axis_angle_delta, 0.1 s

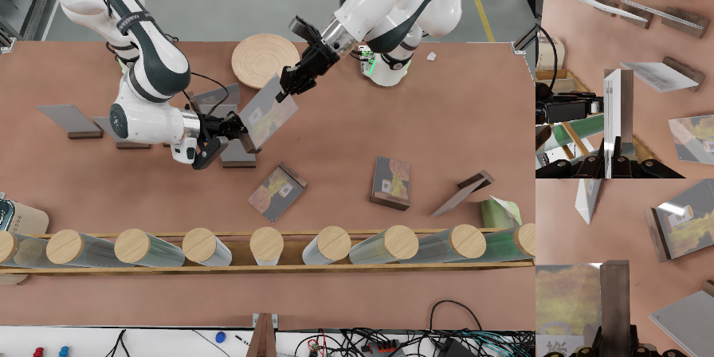R 447 -62 291, -31 63 -71, 31 -64 -71, 24. L 397 52 393, 31 -63 -71, -32 64 -70, 7. Camera 874 19 1046, -35 0 -94, -1 100 0

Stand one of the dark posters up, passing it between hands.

right position: 0.0 -0.1 -0.2; rotation: -0.26 -0.22 0.94 0.1; gripper: 4.8
left position: -0.2 0.2 0.2; rotation: 0.94 -0.34 0.00 0.1; gripper: 0.0
